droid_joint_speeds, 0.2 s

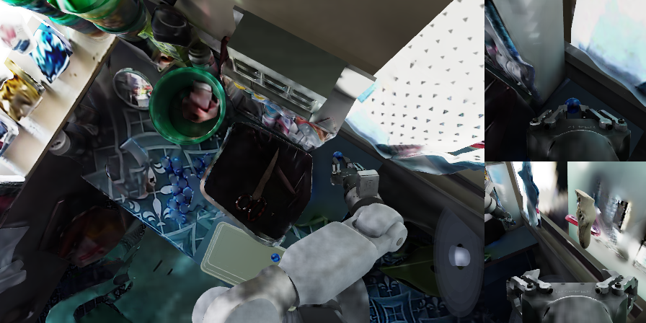R joints -143 48 110 121 55 -31 -50, 297 -458 288, 75 33 -57, 38 -92 -3, 102. L joints 155 75 -89 -82 -150 -3 -57, 625 14 84, 56 6 -83, 9 -100 -1, 20. Camera 562 232 986, 6 7 -100, 0 -100 -7

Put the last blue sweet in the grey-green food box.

[0.00, 0.00, 0.00, 0.00, 0.00, 0.00, 0.00, 0.00, 0.02, -0.03, -0.08, -0.04, 0.05, 0.03, -0.06, 0.91]
